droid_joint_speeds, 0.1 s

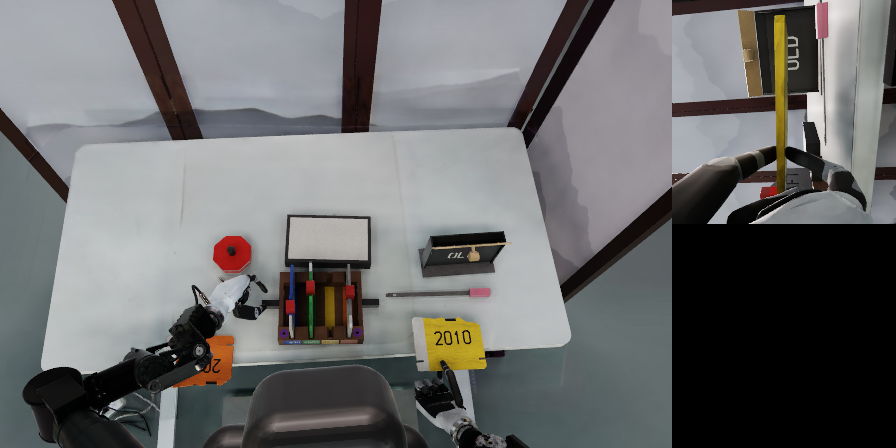R joints -38 -22 75 120 39 -30 6, 252 -257 69, 100 -1 5, 5 7 -100, 5, tips -28 137 180, -33 160 188, -34 130 137, -57 132 135, -75 133 133. L joints -41 35 -17 -97 67 19 32, 396 123 61, 0 -78 -63, 100 0 0, 29, tips 48 127 182, 54 172 190, 48 129 136, 70 131 131, 89 132 128. Camera 1 -12 1275, 43 -2 -90, -1 -100 2

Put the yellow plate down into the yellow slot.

[0.55, -0.16, -0.34, -0.29, 0.11, 0.46, -0.60, 1.00, 0.000, 0.000, 0.000, 0.000, 0.000, 0.000, 0.000, 0.000, 0.000, 0.000, 0.000, 0.000, 0.000, 0.000, 0.000, 0.00, 0.00, 0.00, 0.00, 0.00, 0.00, 0.00, 0.63, 0.000, 0.000, 0.000, 0.000, 0.000, 0.000, 0.000, 0.000, 0.000, 0.000, 0.000, 0.000, 0.000, 0.000, 0.000]
